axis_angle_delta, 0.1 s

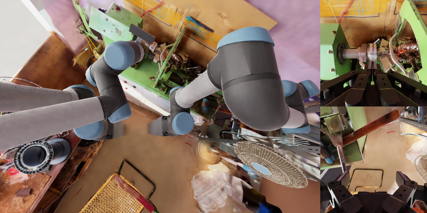R 54 -666 201, -24 20 -95, -64 -77 0, 85. L 365 -31 306, 64 -36 -68, -49 -87 0, 1. Camera -33 26 828, 20 -21 -96, -4 -98 20

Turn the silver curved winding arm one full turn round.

right rotation: -0.07 0.04 1.00 0.1
left position: -3.0 1.5 -4.6; rotation: -0.50 -0.87 0.00 6.7; gripper: 0.0
